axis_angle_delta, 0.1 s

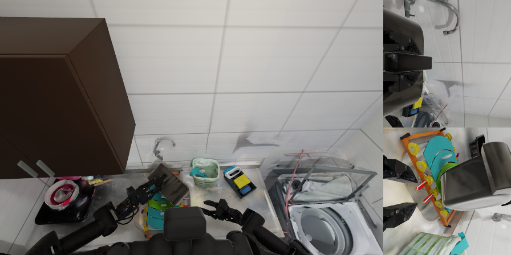R 324 -132 147, 43 75 -50, 87 -50 0, 39. L 391 143 372, 72 -69 -10, -69 -72 -1, 32. Camera -107 -14 1352, 70 -3 -72, -1 -100 3

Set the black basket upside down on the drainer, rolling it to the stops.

right position: 0.0 0.0 0.0; rotation: 0.50 -0.35 0.79 0.1; gripper: 4.0
left position: -3.7 4.9 -2.3; rotation: -0.77 -0.57 -0.27 5.8; gripper: 0.0
